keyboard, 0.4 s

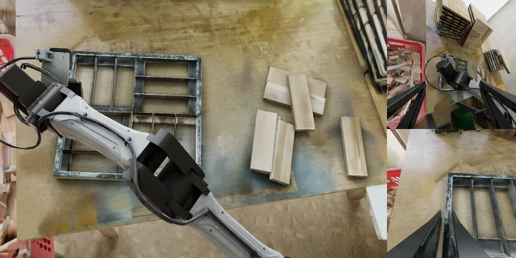R -224 818 441, -2 70 71, 100 0 2, 19. L -314 499 271, 32 62 72, 87 -50 4, 98. Camera 852, 8 92 39, 100 -8 0

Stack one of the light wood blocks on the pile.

R> a4 r10 w8 i2 j1 z25
